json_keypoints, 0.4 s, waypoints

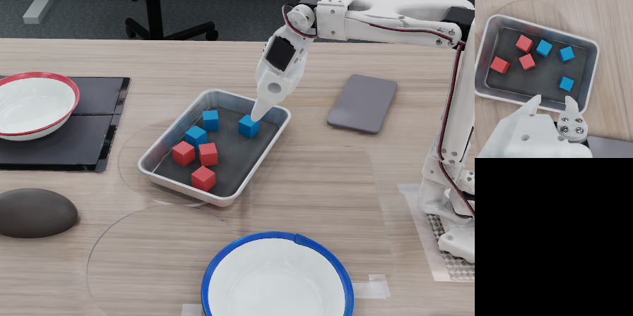R 220 -134 74, 33 -17 -93, -19 -98 11, 27. Camera 233 410 465, 2 -75 -66, -100 -3 0
{"arm": {"points": [180.4, -113.4, 185.3, 224.4, -110.5, 71.2, 215.4, -156.6, 76.4]}}

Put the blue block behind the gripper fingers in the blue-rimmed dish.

{"arm": {"points": [211.7, -155.9, 175.1, 246.3, -150.4, 58.0, 219.0, -188.5, 57.5]}}
